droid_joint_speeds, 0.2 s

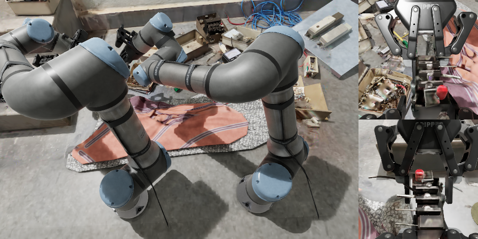R joints -43 -119 -89 -24 120 -33, 526 308 236, 0 73 -69, 100 0 0, 28. L joints -48 -107 -89 -110 56 142, 527 349 237, 1 -73 -68, -100 0 -1, 55. Camera -162 40 942, 50 0 -87, -4 -100 -2

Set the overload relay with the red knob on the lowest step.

[0.00, 0.00, 0.00, 0.00, -0.01, 0.00, 1.00, 0.00, 0.00, 0.00, 0.00, 0.00, 0.00, 0.84]
